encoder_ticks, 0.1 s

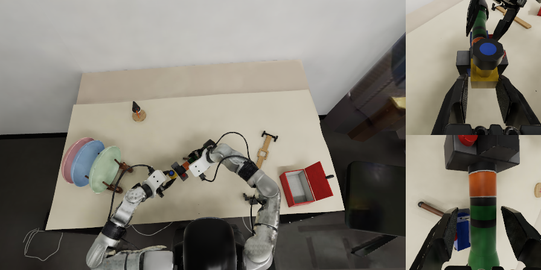R joints -83 -35 74 26 13 -8 50, 348 36 105, 15 59 -80, 67 53 52, 51. L joints -7 70 -4 -28 -52 28 -26, 283 122 126, 57 -67 -47, -78 -62 -6, 28. Camera 29 24 1023, 43 -3 -90, -3 -100 1
1100,1655,2890,2348,2193,1956,2619,51,1963,2847,2001,1733,1453,2365,1750,28

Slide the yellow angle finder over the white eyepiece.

1095,1615,2875,2297,2211,1973,2627,52,1963,2847,2001,1732,1453,2364,1750,0
